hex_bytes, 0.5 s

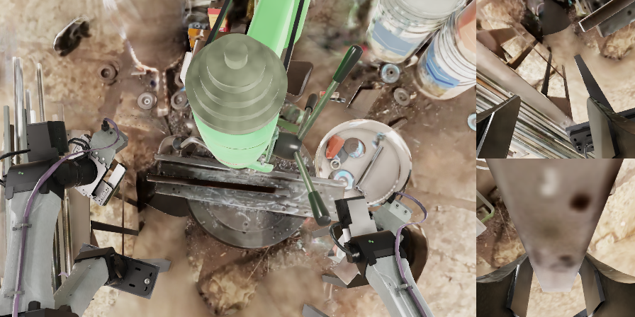R 308 900 25, 50 85 18, 69 -26 -68, 50. L -314 832 177, 27 91 32, 78 0 -63, 75. Camera 965, 0 96 26, 100 0 0

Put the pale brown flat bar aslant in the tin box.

90C94198865B7B7C06EBA800800800800800800205
